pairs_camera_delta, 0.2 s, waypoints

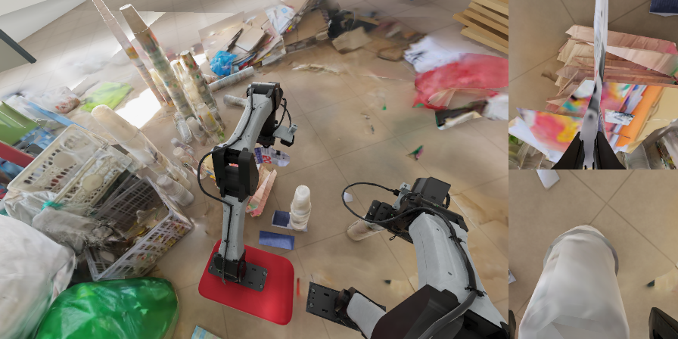R 411 164 591, 26 28 93, 83 43 -36, 85. L 49 -98 738, 6 46 89, -22 87 -44, 8. Camera 964, -16 -49 -86

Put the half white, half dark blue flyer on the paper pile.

R: position x=-3 y=-25 z=-33 rotation rx=+0.5 ry=+1.6 rz=-0.8 grip=+1 | L: position x=-37 y=-35 z=-13 rotation rx=+6.1 ry=+0.6 rz=-3.8 grip=-8
